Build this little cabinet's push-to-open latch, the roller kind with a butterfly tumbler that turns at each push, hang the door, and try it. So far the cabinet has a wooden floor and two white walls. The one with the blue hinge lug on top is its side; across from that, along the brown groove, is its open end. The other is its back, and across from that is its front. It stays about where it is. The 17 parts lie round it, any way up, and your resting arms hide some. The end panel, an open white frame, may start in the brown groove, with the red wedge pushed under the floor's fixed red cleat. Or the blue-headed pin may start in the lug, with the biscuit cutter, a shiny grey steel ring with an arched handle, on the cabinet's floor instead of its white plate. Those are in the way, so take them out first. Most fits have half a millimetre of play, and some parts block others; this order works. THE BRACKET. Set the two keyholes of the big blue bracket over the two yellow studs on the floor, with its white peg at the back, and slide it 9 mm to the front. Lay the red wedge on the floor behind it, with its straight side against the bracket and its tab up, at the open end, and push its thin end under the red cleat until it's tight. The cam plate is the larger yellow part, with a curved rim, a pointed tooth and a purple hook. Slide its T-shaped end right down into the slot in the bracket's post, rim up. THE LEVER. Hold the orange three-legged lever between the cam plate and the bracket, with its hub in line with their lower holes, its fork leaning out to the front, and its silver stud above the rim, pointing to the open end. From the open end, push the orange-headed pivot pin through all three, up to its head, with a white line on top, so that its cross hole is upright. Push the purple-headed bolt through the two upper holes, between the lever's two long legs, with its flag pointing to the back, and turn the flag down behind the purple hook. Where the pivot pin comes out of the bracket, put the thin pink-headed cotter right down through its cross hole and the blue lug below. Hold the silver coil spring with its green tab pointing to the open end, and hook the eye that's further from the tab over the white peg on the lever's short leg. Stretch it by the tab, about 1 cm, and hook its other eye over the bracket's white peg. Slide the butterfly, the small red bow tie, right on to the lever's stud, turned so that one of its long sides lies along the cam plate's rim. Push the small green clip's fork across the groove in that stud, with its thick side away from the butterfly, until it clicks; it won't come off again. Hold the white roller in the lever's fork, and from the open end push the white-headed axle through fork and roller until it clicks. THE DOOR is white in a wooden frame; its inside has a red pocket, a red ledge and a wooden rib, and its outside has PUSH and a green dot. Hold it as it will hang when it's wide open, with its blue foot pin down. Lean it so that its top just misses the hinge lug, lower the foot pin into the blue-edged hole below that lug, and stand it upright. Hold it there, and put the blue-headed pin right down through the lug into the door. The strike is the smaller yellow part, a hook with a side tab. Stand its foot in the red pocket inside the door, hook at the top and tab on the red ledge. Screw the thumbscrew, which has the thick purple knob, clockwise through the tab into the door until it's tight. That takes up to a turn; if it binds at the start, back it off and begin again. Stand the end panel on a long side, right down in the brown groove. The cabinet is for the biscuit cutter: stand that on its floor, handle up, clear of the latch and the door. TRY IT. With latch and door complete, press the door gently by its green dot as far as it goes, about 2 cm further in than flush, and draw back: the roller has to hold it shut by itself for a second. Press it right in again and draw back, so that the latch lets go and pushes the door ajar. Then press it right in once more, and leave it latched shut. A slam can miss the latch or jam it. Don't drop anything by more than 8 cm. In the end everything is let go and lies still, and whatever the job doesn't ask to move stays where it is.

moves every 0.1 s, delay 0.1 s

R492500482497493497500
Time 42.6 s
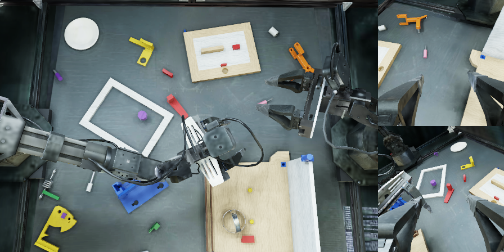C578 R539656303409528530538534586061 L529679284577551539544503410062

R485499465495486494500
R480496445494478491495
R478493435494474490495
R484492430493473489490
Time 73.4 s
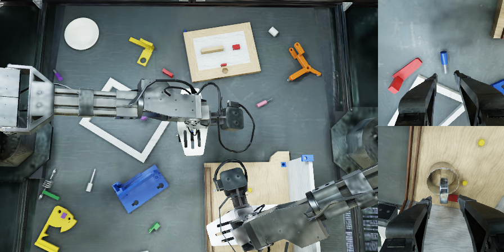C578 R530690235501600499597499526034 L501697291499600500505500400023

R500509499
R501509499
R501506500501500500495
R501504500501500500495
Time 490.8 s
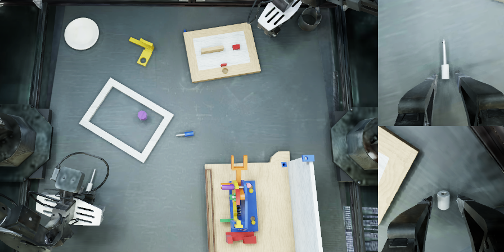C578 R563709367500600502571499570032 L437709254511588547597500477023

R504504495498500499495 L501506503
R504504496498500499490 L500504502500500500495
R504503496499500499490 L500502501500500500495
R504503496499500499490 L500501500500500500490
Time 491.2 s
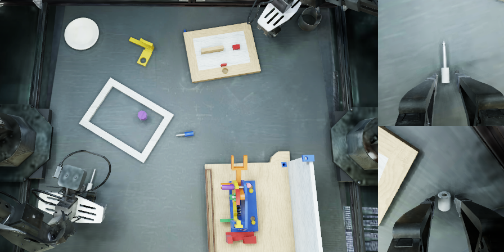C578 R563710367500600501571499570022 L437710255510588547597501477021

R504502497499499499490 L500501500500499500491
R504502497499499499491 L500500500500499500492
R504502497499500499495 L500500499499500500494
R504502496499500499495 L500500499499500500495
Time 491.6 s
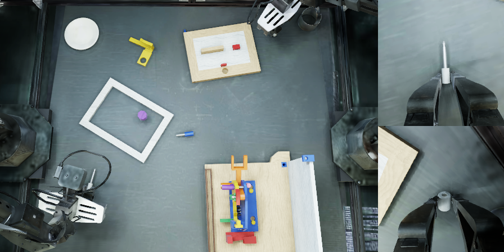C578 R563710367500600501571499570017 L437710255510588547597501477010

R504502497499499499495 L500500499500500500495
R504502497499499499505 L500500500500499500495
R504502496 L500499499500500500505
R504502496
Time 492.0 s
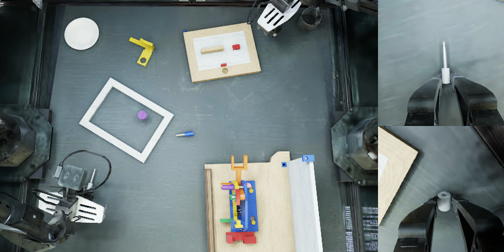C578 R563710367500600501571499570017 L437710255510588547597501477010

R504502496
R504502496
R504502496
R504502496
R504502496
R504502496
R504502496
R504502496
R504502496
R504502496
R504502496
R503502497
R503502497
R502484494497499500500 L503483500
R501468490495499500500 L504467501499502499500
R490464470485494506500 L525464505497513498500
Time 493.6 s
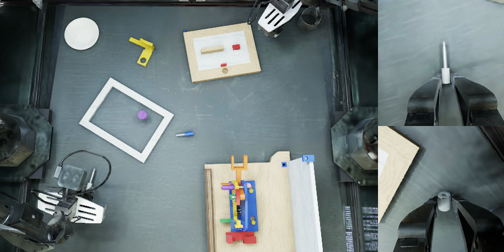C578 R564707364502600497571501570017 L437706255511588547597502475010

R478467454476490511500 L545471509496523497500
R473473442470488514500 L560477514496529496500
R469474438468488516500 L564478515496531494500
R468476437467487516500 L565478515496532494500
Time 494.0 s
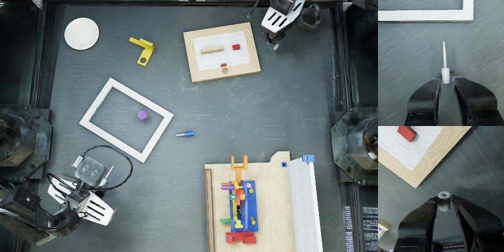C578 R558698346490593464559535573017 L454697259526589537582499443010

R468478436466486516500 L565477514496532494500
R468478435466486516500 L564477514496532494500
R468477435465485516500 L563476514496531493500
R469477434465485516500 L559477512495528493500
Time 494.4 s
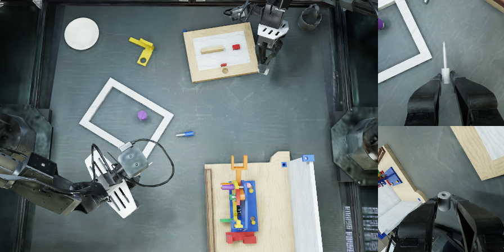C578 R548691324484567428539572558017 L475691264541589519550495414010

R470476434465485516500 L555479512495524494500
R471477434465486516500 L551481511496522494500
R472476435465486516500 L549482511496520494500
R473477434464486516500 L549482510495519494500
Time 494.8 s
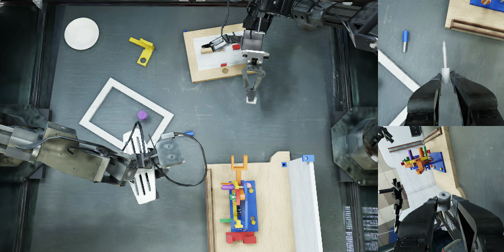C578 R539685304488534407519593532017 L490686268547588503522491403010

R474477434464486516500 L549482510495519494500
R482490442475490512500 L547493507496511495500
R491502451486495507500 L543504505497503497500
R497504472494498503500 L529504502498499498500
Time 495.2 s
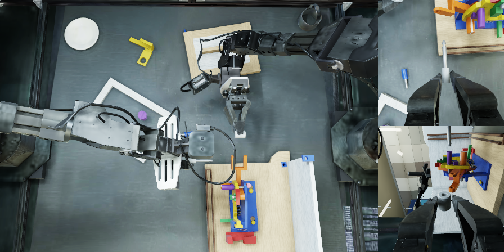C578 R531680283499499400502600499017 L505684271549587489501487401010

R500501487497500501500 L515499501498499497500
R501499496 L508494503499499497500
R501499498 L507493503499499497500
R501498499 L506494503
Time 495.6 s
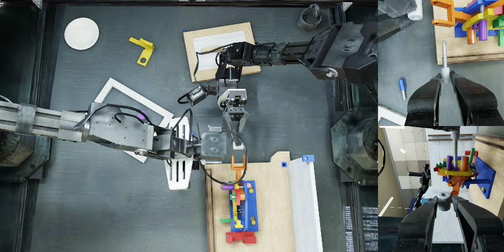C578 R531681278500497400501600497017 L509686270549586488500486401010

R501498499 L506493503499499497500
R501498499 L505494504
R502498498 L506493504500498497500
R502498498 L505493504
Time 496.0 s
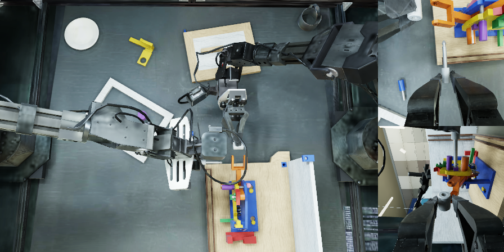C578 R531681278500497400501600497017 L509686270549586488500486401010

R501498498 L505493503
R501498499 L505493502
R501498499 L505493502
R501498499 L505494502
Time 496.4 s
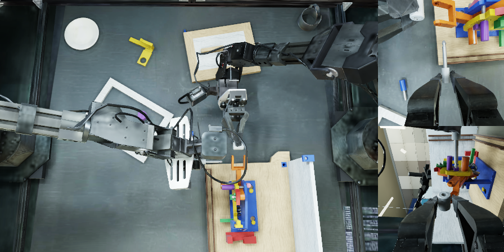C578 R531681278500497400501600497017 L509686270549586488500487401010

R501498499 L505494502
R501498499 L505494502
L505493502
L504493502
L503494502
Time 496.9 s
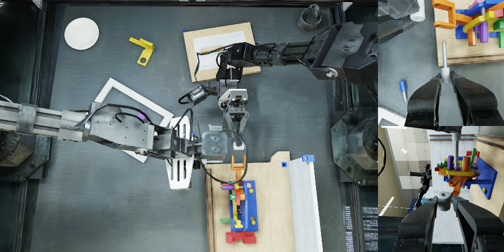C578 R531681278500496400500600496017 L510686270550586488500486401010

L503494502
L503495502
L503495502
L503495502
L502495501
L502495501
L502495501
R500501498 L505496502
R499502495 L506497503500499497500
R500503492501499500500 L506499504501498497500
R500504490 L506502504501498497500
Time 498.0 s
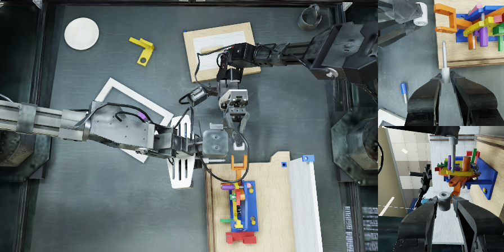C578 R531681278499496400500600496017 L511685271552585489501486401010

R500503492 L504502503
R500501496 L502504501
R499500498 L500505501
L499504501
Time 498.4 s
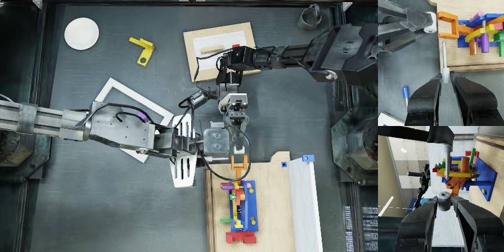C578 R531682276500496400500600496017 L513685271554583490502487401010

L499504500
L499504501
L499504500
L499504501
L499504500
L499504501
L499503500
L499502500
L498503501
